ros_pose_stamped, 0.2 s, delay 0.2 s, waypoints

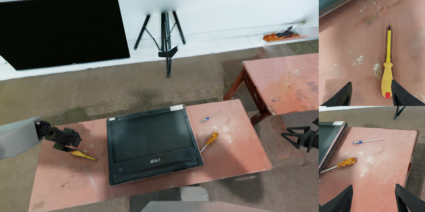R 389 -503 228, 57 58 -58, 50 -81 -32, 55. L 368 480 100, -9 -33 -94, -96 29 -2, 50. Base. Camera 162 62 898, 47 0 -88, 0 -100 0
right_pose: {position: {x: 0.3888, y: -0.5027, z: 0.2276}, orientation: {x: -0.872, y: -0.173, z: -0.380, w: 0.258}}
right_gripper: {position: 0.0546}
left_pose: {position: {x: 0.3680, y: 0.4805, z: 0.0996}, orientation: {x: 0.584, y: -0.792, z: 0.110, w: 0.136}}
left_gripper: {position: 0.0505}
base: {forward: 0.0000, left: 0.0000, turn_left: 0.000}

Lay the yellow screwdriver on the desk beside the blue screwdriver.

right_pose: {position: {x: 0.3886, y: -0.5031, z: 0.2277}, orientation: {x: -0.871, y: -0.173, z: -0.382, w: 0.255}}
right_gripper: {position: 0.0552}
left_pose: {position: {x: 0.3580, y: 0.5145, z: 0.0696}, orientation: {x: 0.584, y: -0.793, z: 0.105, w: 0.134}}
left_gripper: {position: 0.0506}
base: {forward: -0.0005, left: 0.0001, turn_left: 0.000}
